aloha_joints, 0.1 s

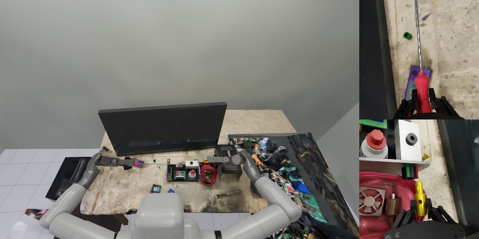R joints 108 69 -125 -88 37 -9 43, 493 -273 112, 37 57 -74, 90 -2 43, 18. L joints -74 71 82 -88 -23 0 -55, 501 282 82, 35 -51 -78, -91 2 -41, 21. Camera -82 -40 1149, 70 -2 -72, -2 -100 1
[-1.291, 1.241, 1.437, -1.539, -0.397, -0.005, -0.953, 0.28, 1.879, 1.205, -2.178, -1.539, 0.641, -0.150, 0.757, 0.24]

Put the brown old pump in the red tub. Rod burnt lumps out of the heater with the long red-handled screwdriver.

[-1.290, 1.236, 1.438, -1.552, -0.397, 0.011, -0.946, 0.00, 1.879, 1.205, -2.178, -1.539, 0.641, -0.150, 0.757, 0.00]
